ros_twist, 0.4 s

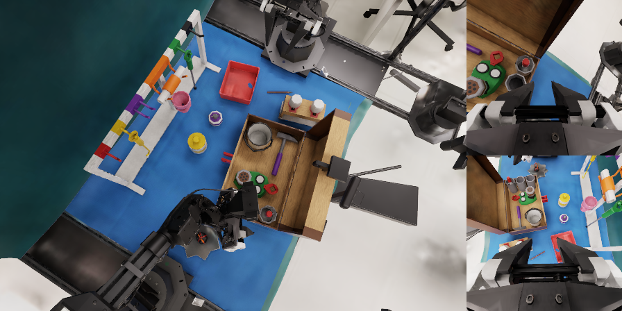R 3 -254 280, -1 70 -71, 100 2 1, 49. L -158 175 142, -65 -14 -75, -53 78 32, 35. Camera -118 201 891, 12 -22 -97, -87 -49 0

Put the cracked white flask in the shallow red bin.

right_twist: {linear: {x: 0.000, y: 0.000, z: 0.000}, angular: {x: 0.00, y: 0.00, z: 0.00}}
right_gripper: {position: 0.050}
left_twist: {linear: {x: 0.009, y: -0.065, z: -0.006}, angular: {x: -0.41, y: -0.38, z: -0.25}}
left_gripper: {position: 0.036}
